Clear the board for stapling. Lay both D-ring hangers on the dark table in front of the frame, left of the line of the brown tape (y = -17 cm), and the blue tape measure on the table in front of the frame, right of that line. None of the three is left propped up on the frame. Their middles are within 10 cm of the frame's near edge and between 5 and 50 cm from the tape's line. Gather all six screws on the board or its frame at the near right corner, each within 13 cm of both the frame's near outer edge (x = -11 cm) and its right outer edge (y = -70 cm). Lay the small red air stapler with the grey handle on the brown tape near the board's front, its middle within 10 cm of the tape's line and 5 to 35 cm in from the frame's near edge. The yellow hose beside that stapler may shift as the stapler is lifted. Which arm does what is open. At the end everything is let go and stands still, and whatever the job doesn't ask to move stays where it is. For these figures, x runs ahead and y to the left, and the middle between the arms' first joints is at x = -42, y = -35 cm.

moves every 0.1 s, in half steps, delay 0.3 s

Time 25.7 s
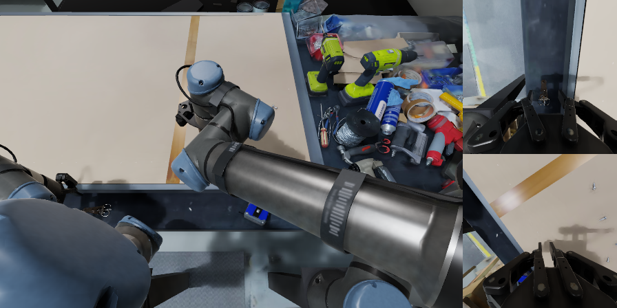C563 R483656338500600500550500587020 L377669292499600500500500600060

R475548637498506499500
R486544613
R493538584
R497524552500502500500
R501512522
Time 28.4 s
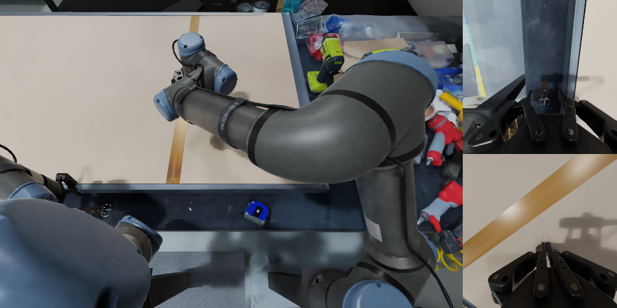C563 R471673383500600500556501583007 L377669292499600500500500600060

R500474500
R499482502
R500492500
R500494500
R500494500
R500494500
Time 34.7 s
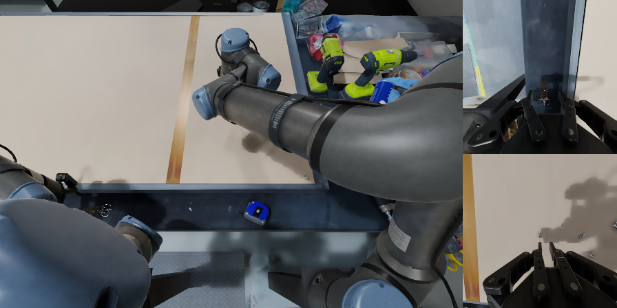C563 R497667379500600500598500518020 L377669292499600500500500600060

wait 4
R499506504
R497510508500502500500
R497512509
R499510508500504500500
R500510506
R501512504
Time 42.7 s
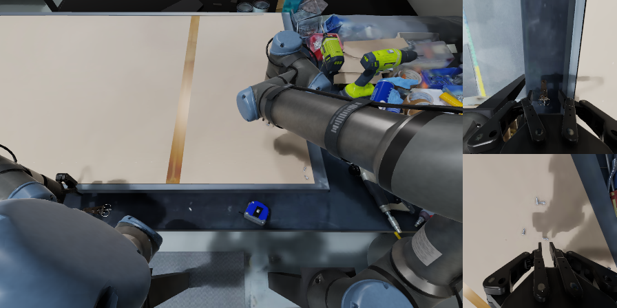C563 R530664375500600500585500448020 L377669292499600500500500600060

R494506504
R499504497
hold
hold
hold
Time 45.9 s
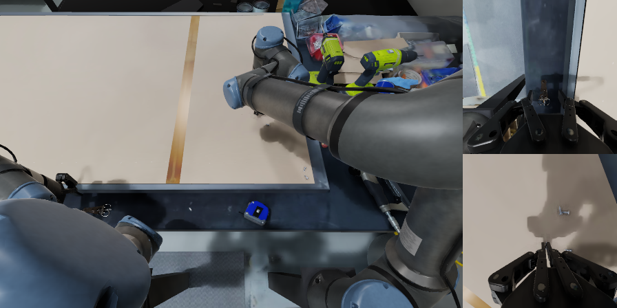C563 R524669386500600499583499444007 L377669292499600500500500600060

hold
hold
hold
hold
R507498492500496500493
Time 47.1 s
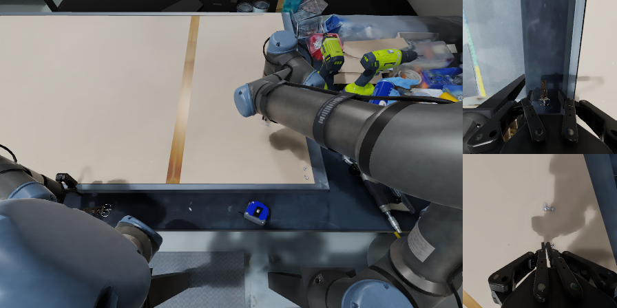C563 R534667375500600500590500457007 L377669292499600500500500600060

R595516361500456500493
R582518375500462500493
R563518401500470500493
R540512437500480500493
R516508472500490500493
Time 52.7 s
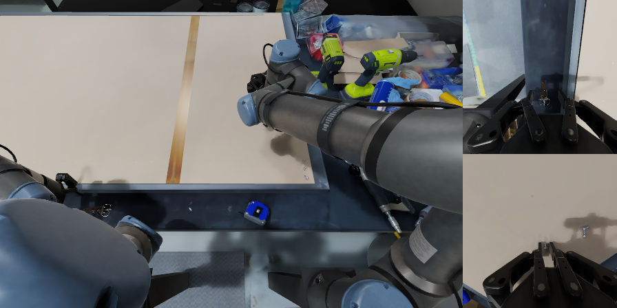C563 R534671374500600500568500574020 L377669292499600500500500600060

R501502498500500500480
R500502500500500500481
R500502500500500500493
R500490500500500500493
R500478500498500499493
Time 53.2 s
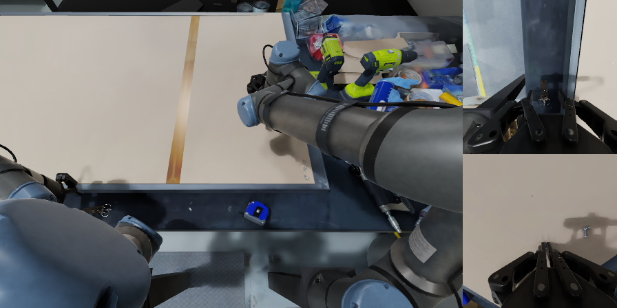C563 R534671374500600500568500574006 L377669292499600500500500600060

R501474498
R499482502
R502494501
R501496503
R499498502
R499498502
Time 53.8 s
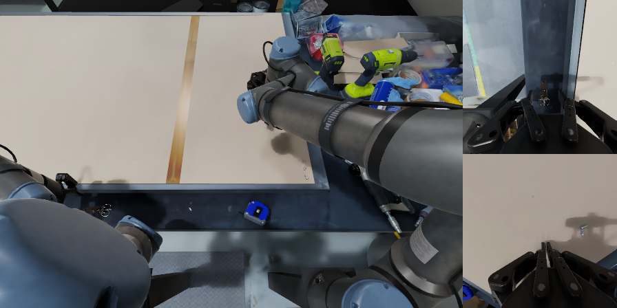C563 R534669373500600499568500574006 L377669292499600500500500600060

R500498500
hold
R504496489
R515490454502496501493
R529484406502490501493
R544482363500484500493
R557488336500482500493
R568500322500480500493
R572512322500480500493
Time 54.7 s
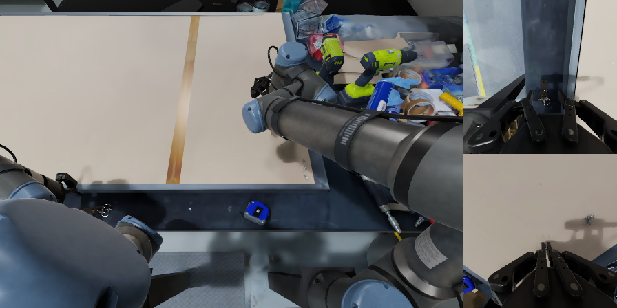C563 R537667363500600500565500576006 L377669292499600500500500600060

R568522339500480500493
R557526372500484500493
R536520417500490500493
R516510463
R503502491
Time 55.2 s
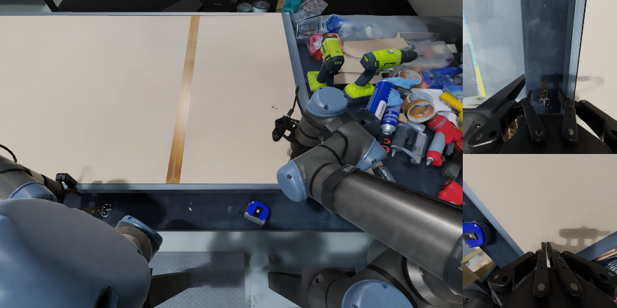C563 R554669322500600500552500585006 L377669292499600500500500600060

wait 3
R500504500
R500508500
R500508500
R501504498500500500514
R501502498500500500513
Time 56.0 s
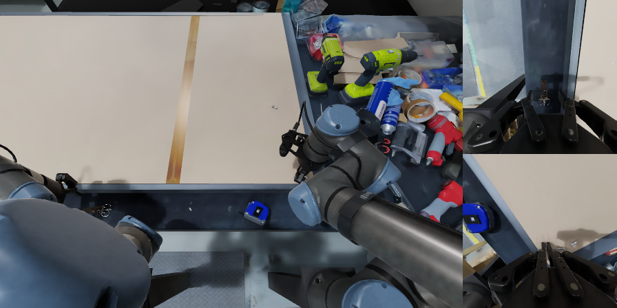C563 R556670318500600500551500586006 L377669292499600500500500600060

R501500498500500500513
hold
R500486500
R500474500
R499476502
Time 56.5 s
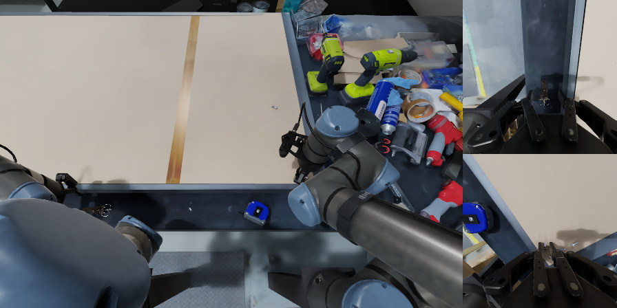C563 R556671318500600500551500586020 L377669292499600500500500600060

R499490502
hold
hold
hold
R496496511
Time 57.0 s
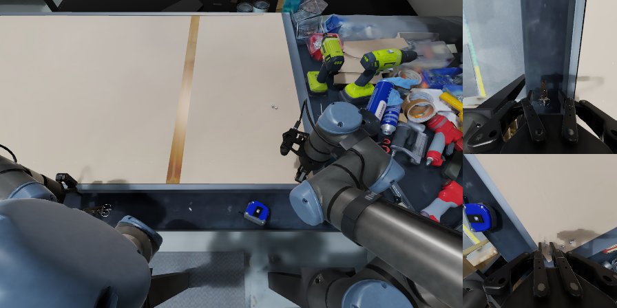C563 R556668317500600500551500586020 L377669292499600500500500600060

R487488538
R474478578500502500500
R465472617
R463472650500504500500
R463478673500506500500
R469488688500506500500
R477500690500506500500
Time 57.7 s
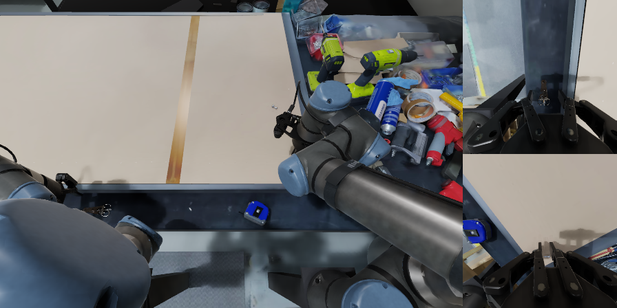C563 R550663337500600500551500586020 L377669292499600500500500600060

R489512684
R498522666498506499500
R504528640
R506526608
R508520566
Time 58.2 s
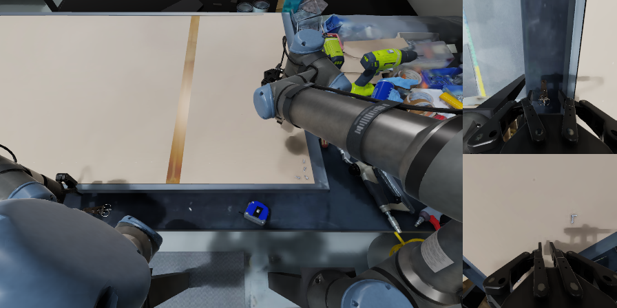C563 R545663379500600500555500584020 L377669292499600500500500600060

R505510529
R503504505
hold
hold
hold
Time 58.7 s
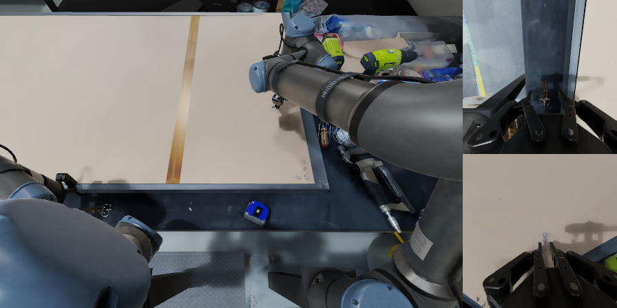C563 R546666393500600500556500583020 L377669292499600500500500600060

R498508499
R497514501
R497514503
R497512501
R496512501
R496512501
R496510501
R498508499
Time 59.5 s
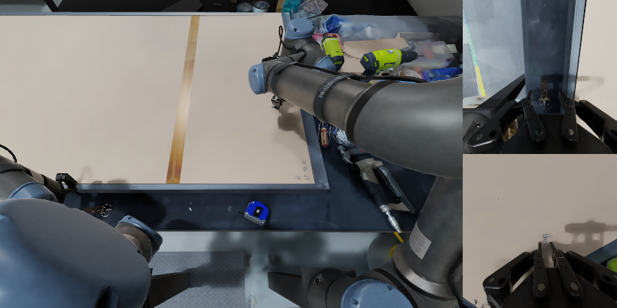C563 R546669394500600499556500583020 L377669292499600500500500600060

R498510499
R498510499
R498506499
R498504499
R498502499500502500480
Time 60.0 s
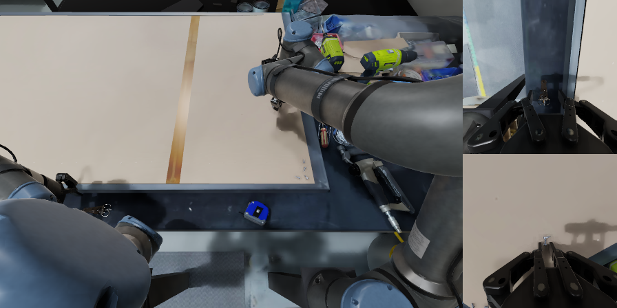C563 R546671394500600500556500583020 L377669292499600500500500600060

R498502499500502500480
R500502500500500500481
R500502500500500500494
R500488500500500500494
R500476500500500500494
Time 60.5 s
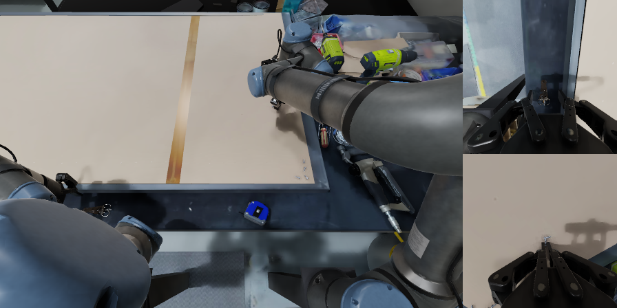C563 R545671394500600500557500582006 L377669292499600500500500600060

R500474500
R499482502
R499492502
R499494502
R499494502
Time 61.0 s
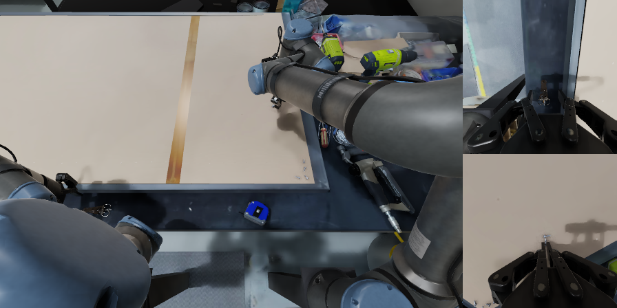C563 R545669393500600499556500583006 L377669292499600500500500600060

R499494502
R499496502
hold
hold
hold
R499496489500504500494
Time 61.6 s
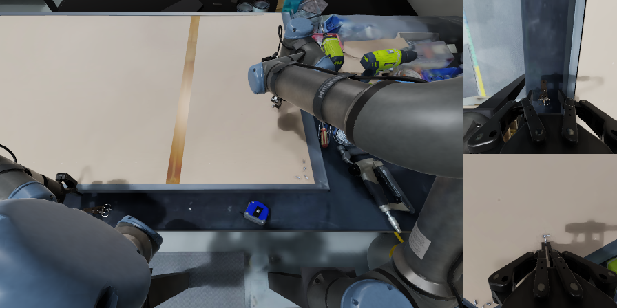C563 R545668394500600500556500583006 L377669292499600500500500600060

R498488461500510500494
R500482418500518500494
R503478377500526500494
R509478345500532500494
R517484322500538500494
R527494311500540500494
R533506311500540500494
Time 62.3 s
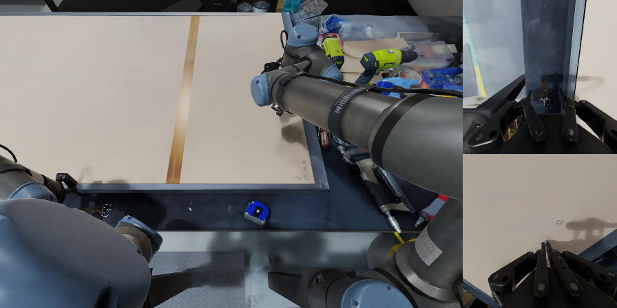C563 R546665378500600500566500575006 L377669292499600500500500600060

R538516323500536500494
R539524346500530500494
R533524380500524500494
R523518425500516500494
R511510468500508500493
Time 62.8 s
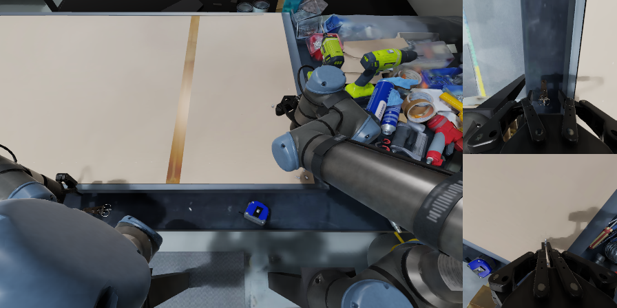C563 R553665333500600500586500551006 L377669292499600500500500600060

R503504491
hold
hold
hold
hold
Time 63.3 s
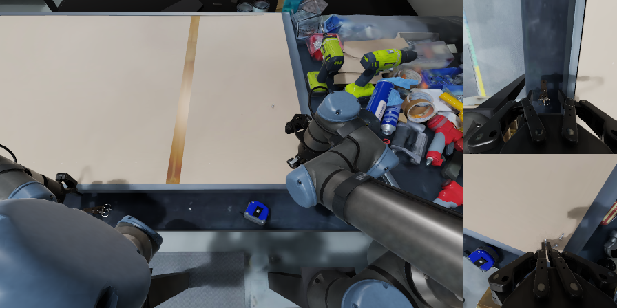C563 R556667324500600500589500545006 L377669292499600500500500600060

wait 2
R500508500
R500512500
R500514500
R500512500
R500512500
R499510502
R499508502
R499504502500500500514
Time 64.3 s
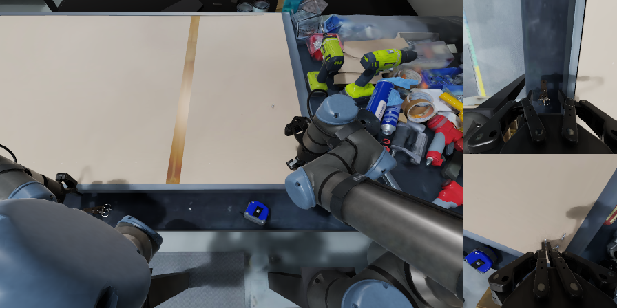C563 R556670324500600500589500545006 L377669292499600500500500600060

R500502500500500500513
R500500500500500500514
hold
R500486500
R500474500
